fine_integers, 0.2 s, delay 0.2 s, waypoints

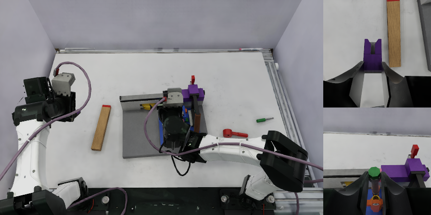R 303 -16 242, 100 5 0, 5 -100 1, 20. L 269 338 202, 64 -10 -77, -17 -99 -1, 27. Camera -168 9 954, 52 0 -86, -1 -100 0
30322,-1571,24230,-22028,-639,-21936,1962,26892,33799,20249,28985,-2491,10574,2748

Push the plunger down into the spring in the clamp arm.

30294,-1608,22988,-22084,-689,-21930,0,26911,33793,20205,28983,-2470,10614,0
